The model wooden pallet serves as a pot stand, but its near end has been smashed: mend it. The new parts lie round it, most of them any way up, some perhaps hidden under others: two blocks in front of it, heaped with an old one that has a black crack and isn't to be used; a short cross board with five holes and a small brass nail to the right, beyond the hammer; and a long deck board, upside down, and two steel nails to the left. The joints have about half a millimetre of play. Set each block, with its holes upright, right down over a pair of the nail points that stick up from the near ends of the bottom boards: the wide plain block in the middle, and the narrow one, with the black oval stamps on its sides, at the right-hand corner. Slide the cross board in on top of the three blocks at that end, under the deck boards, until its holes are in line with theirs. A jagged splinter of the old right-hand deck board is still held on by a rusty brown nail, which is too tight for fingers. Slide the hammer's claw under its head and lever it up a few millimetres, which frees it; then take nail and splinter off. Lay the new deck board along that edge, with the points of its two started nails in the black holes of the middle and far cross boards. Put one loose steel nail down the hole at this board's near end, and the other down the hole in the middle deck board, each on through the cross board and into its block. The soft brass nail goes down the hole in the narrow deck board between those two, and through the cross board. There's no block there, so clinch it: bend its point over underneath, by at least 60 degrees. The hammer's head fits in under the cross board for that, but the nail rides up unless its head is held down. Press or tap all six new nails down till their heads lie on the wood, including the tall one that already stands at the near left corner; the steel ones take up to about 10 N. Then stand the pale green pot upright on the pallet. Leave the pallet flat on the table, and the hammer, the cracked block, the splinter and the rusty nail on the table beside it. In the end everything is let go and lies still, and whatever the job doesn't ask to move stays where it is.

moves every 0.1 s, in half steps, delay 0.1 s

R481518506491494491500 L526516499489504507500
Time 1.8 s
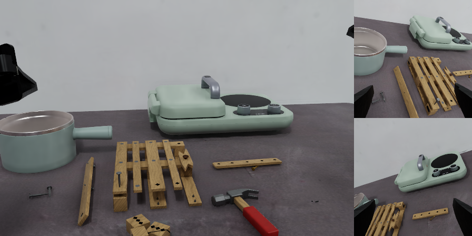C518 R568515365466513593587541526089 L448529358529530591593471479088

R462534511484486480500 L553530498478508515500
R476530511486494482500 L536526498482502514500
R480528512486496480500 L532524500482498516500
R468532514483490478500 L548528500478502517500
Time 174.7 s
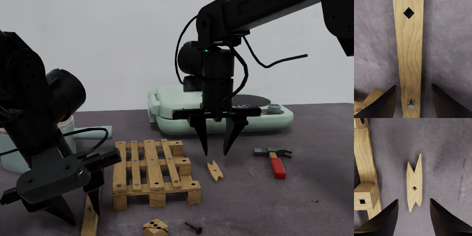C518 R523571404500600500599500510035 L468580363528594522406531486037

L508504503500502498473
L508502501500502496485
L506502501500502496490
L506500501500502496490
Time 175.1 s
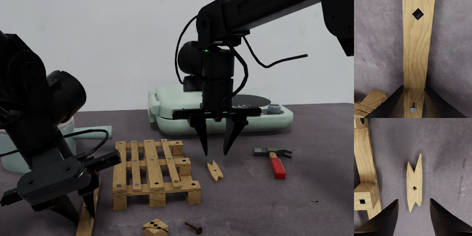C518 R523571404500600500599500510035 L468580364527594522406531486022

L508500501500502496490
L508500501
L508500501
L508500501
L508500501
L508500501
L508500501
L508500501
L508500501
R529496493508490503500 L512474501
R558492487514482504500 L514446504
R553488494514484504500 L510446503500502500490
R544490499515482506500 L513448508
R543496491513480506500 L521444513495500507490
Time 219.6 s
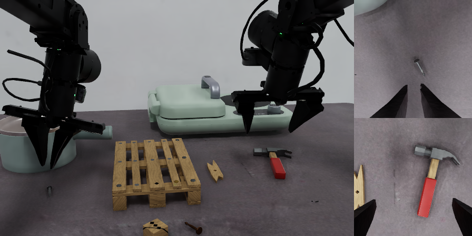C518 R549561407495594534599501511087 L446569387481597486598518491014

L496498498
L496498498
L497498496
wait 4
L502520498500496502500
L502536498500492500500
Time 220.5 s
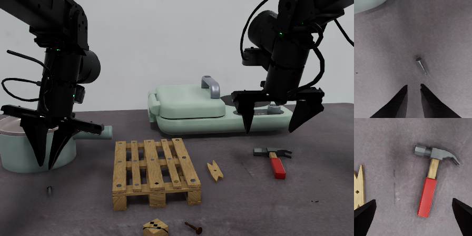C518 R549561407495594534599501511087 L445569386480597485598519492014

L504542500500492500500
L504528502
L504522502
L504524502
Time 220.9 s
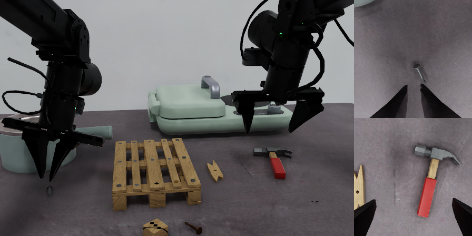C518 R549561407495594534599501511087 L445575386479597484598520495014

L504526502
L504524502
L504516502
L504516502
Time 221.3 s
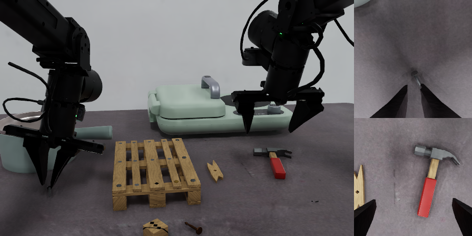C518 R549561407495594534599501511087 L445578386479597484598520496014

L504520500
L504518500
L504514500
L504510500
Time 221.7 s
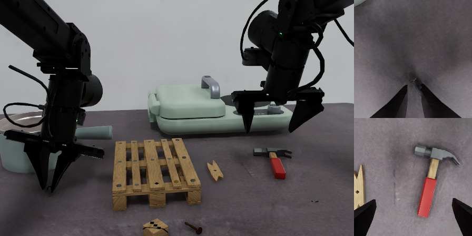C518 R549561407495594534599501511087 L445580386479597484598520496014

L504508500
L504508500
L504506500
L504506500
L504506500498500498485
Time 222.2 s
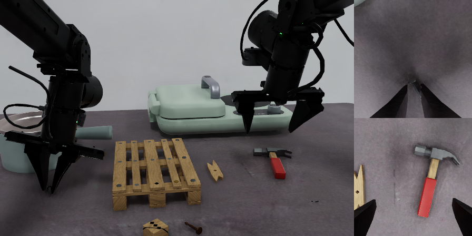C518 R549561407495594534599501511087 L446581386479597484598520496014

L502504500500500498485
hold
hold
hold
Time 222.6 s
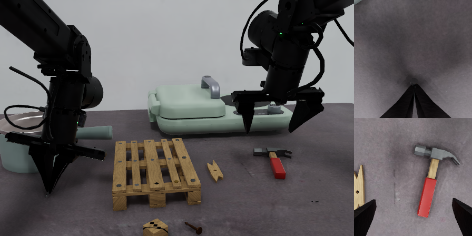C518 R549561407495594534599501511087 L446581386480597484598520496002

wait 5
L504472499502502496499
L508444497505506495499
L521440496512516485499
L532452498519524480499
L540468499523528475499
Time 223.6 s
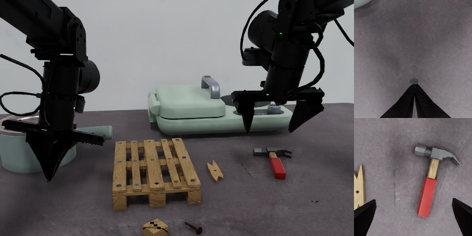C518 R549561407495594534599501511087 L448574385485598490599514492002

L542476501525530475499
L542478505525530475499
L542480505525532475499
L542480505527532473499
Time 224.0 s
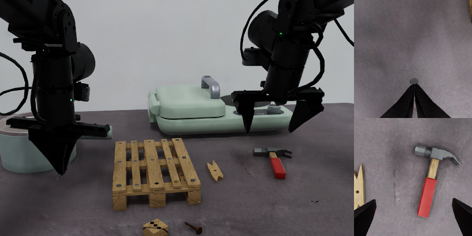C518 R549561407495594534599501511087 L454570383500600504597501477002

L544478505527530473499
L545478508527530473499
L543480507527530473499
L544478505527532473499
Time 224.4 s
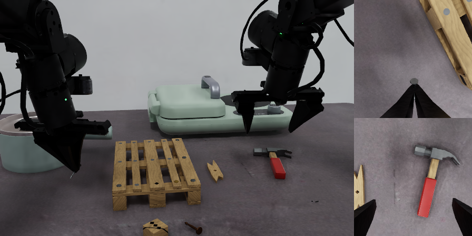C518 R549561407495594534599501511087 L461569382518597517591490460002

L544478505529532473499
L544476505529530473499
L544476505529530473499
L544476505530530471499
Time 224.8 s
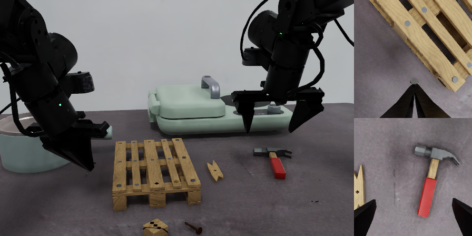C518 R549561407495594534599501511087 L466567381535591524582483445002

L546476504530532471499
L546474504530532471499
L544474503529532473499
L544474503529530473499
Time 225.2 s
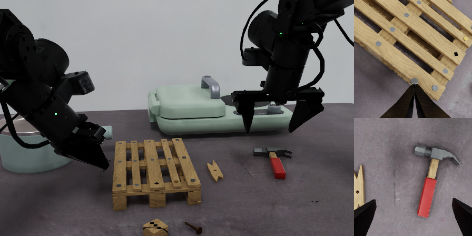C518 R549561407495594534599501511087 L474566380556578529566479428002

L544474501530530471499
L544472501532532472499
L542474499532532472499
L543476497532532472499
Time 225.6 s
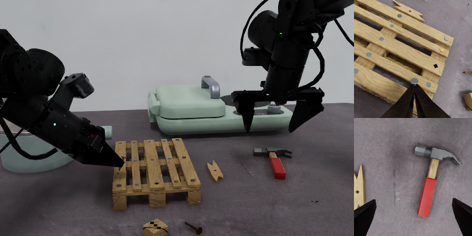C518 R549561407495594534599501511087 L480565379571565528551480417002

L543478497530530471499
L543478497530530471499
L543480497532530472499
L541482495529530473499
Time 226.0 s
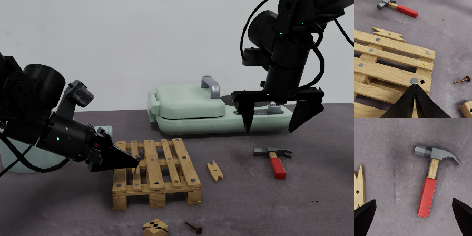C518 R549561407495594534599501511087 L487564378586545522531487406002

L535484496527526477499
L529486495523522481499
L521490496518516486499
L514496498513512492499
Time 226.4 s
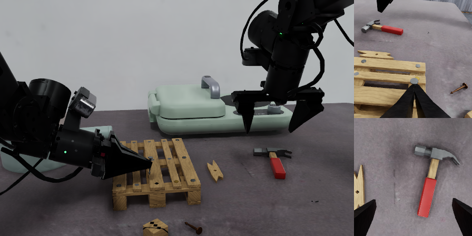C518 R549561407495594534599501511087 L492564377594532515518495402002

L512500497511508493499
L512502497511508493499
L510500497509508493499
L508496499507506495499
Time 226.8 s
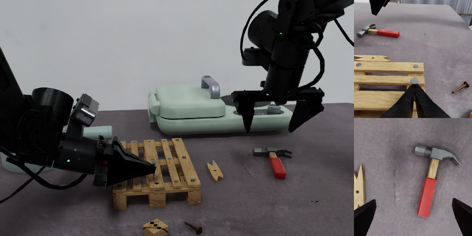C518 R549561407495594534599501511087 L494566377595529513514498401002

L506492499504504497499
L506490499504504497499
L506490499504504497499
L506490497504504497499
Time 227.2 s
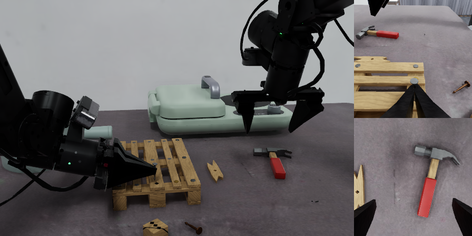C518 R549561407495594534599501511087 L494566377595527512513500401002

L504490497
L502492498
L502494500
L502496500
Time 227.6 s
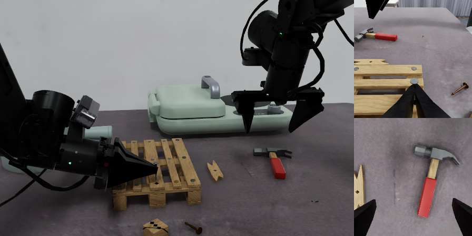C518 R549561407495594534599501511087 L495566376596526511512500401002

hold
hold
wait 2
L500506500
L500512500500500496499
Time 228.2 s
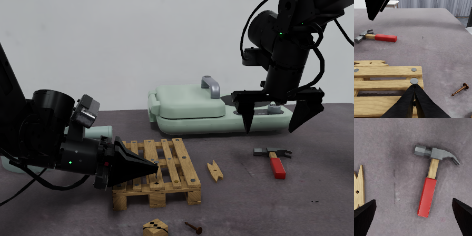C518 R549561407495594534599501511087 L495565376596525511511501401002

L500516498
L500516498
L500516500
L500518500
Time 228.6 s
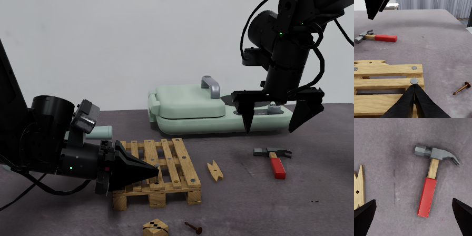C518 R549561407495594534599501511087 L495567377597523511511502401002

L498514498
L498512500
L498512500
L498510500
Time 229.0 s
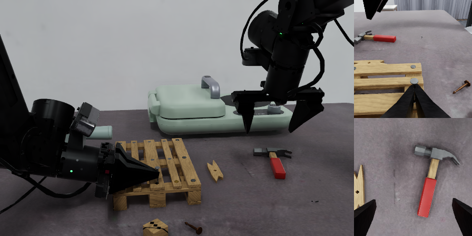C518 R549561407495594534599501511087 L495568376597522510510502401002

L498510500
L498510502
L498508500
L498506500
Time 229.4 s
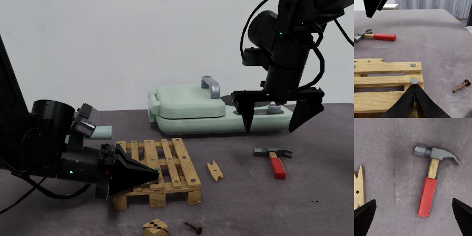C518 R549561407495594534599501511087 L495568376597523511511502401002

L500506502
L500504502
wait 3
L500502500500500500514
L500502500500500500513
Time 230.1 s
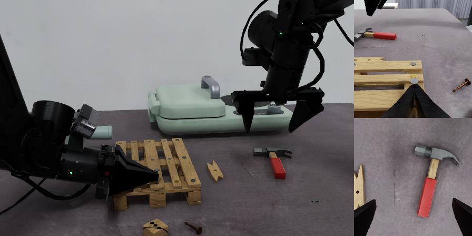C518 R549561407495594534599501511087 L495569376597523511511501401004

L500502498500500500508
L501502492
L499502494
L499502494
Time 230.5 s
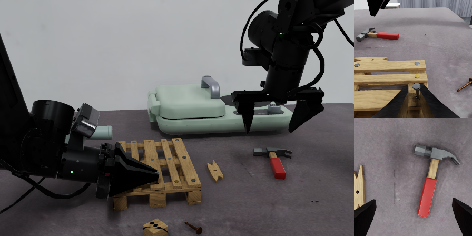C518 R549561407495594534599501511087 L495569377596524513513503401013

L501502494
L501500494
L501500494
hold
